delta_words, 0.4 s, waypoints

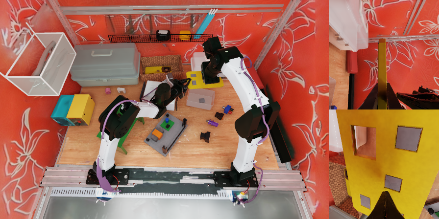R 192 626 551, -4 91 41, 11 41 -91, 0. L 113 659 565, 74 -5 67, -3 -100 -4, 7. Camera 845, -2 86 51, 100 2 0

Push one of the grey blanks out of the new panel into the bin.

R right 6 down 3 near 3 tipnear 1 cw 1 L right 2 down 11 near 1 tipnear 2 cw 1 tipleft 1 close 7
